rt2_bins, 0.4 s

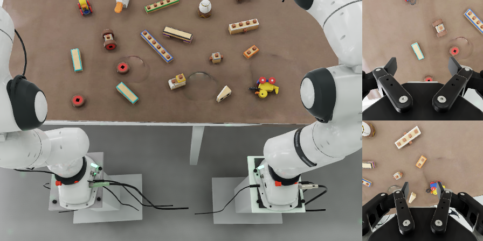R 508 -333 319, -4 3 -100, -29 -96 -2, 57. L 496 405 351, 11 -6 -99, -18 -98 4, 88. Camera -275 -21 1153, 36 0 -93, 1 -100 0

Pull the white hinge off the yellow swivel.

0 111 164 103 131 135 101 86 101 102 115 122 114 92 0
